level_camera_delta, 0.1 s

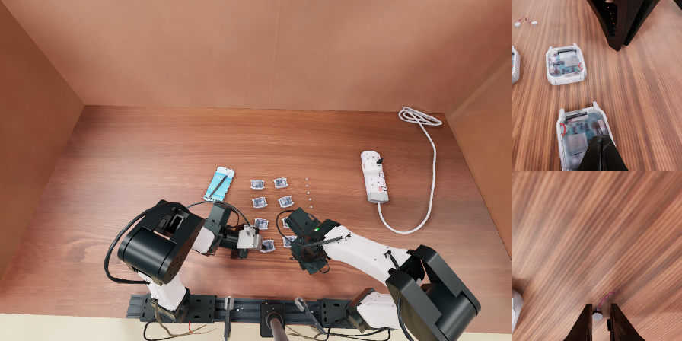R 161 845 137, -7 99 -7, 52 -2 -85, 11. L 33 836 174, 88 47 -11, -12 0 -99, 0. Camera 859, 2 88 47, 100 -2 0

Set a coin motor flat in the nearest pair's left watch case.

R500497499499499500492 L498503496498500502500
